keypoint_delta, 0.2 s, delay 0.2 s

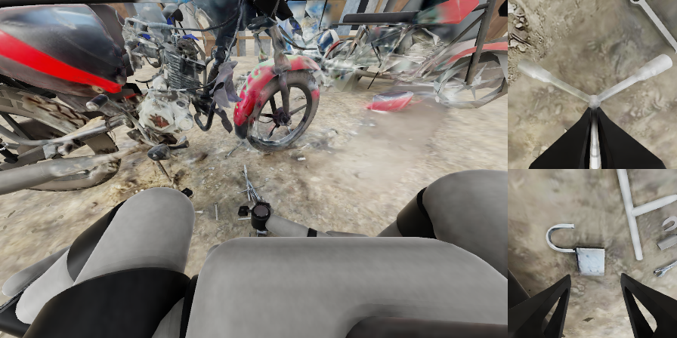R 36 677 290, 0 100 -1, 21 1 98, 59. L -356 678 340, 14 97 21, 87 -2 -49, 7. Base. Camera 747, 0 72 70, 100 0 0

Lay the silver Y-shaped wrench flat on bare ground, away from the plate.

R500500500499500496501500504 L500500500494500503506500497 B502510500
